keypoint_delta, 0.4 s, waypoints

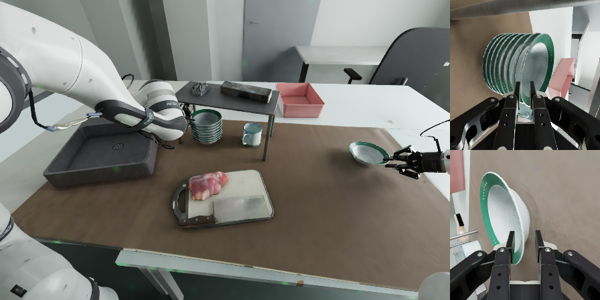R 672 581 582, -47 61 63, 37 79 -49, 29. L -159 458 734, 43 57 70, 30 -82 48, 16. Camera 623, -1 65 76, 100 2 0

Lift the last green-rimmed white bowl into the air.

R500500500498497502501504498 L491490480499505496502498500
